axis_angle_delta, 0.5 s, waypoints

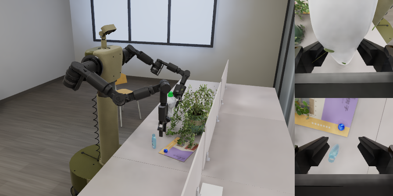R 512 -200 149, 0 0 -100, -1 -100 0, 58. L 434 362 128, -19 -70 -69, -97 26 1, 54. Camera 941 -1679 958, -32 88 -34, 94 34 0

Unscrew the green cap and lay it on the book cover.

right gripper: 6.0
left position: -0.5 -0.9 1.9; rotation: 0.74 0.59 -0.32 0.3; gripper: 1.4
